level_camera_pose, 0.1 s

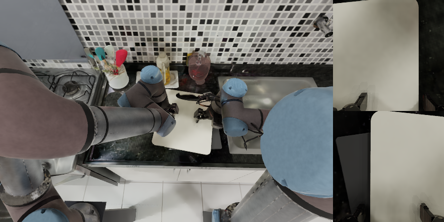R 188 783 366, -15 99 2, -97 -15 20, 87. L -16 781 411, 16 99 -2, -97 16 20, 88. Camera 806, -1 87 49, 100 1 0
R547696341485599502403485520087 L496695353516599498403516520088

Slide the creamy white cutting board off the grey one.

R547696341485599502403485520088 L496696352515599497403515520088
